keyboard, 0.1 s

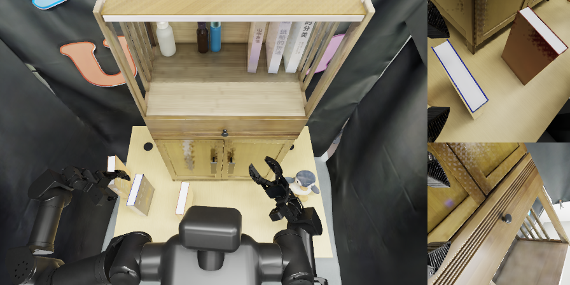R 171 922 379, -59 -46 66, 67 -74 8, 73. L -414 1094 329, 44 89 10, -60 37 -70, 90. Camera 1423, -1 89 45, 100 1 0

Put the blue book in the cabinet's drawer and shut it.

R> a16 r18 w4 i4 q3 x9 L> d3 w2 e6 j3 x10
